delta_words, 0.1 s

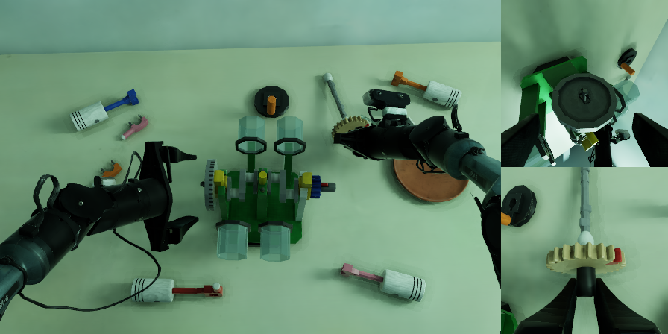R 196 811 451, -37 81 45, 92 37 8, 18. L -110 693 301, 53 70 47, -2 -55 84, 96. Camera 855, -1 90 44, 100 1 0

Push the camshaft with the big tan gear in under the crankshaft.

R right 18 up 28 near 1 tipaway 2 tipright 4 close 18 L right 0 tipaway 0
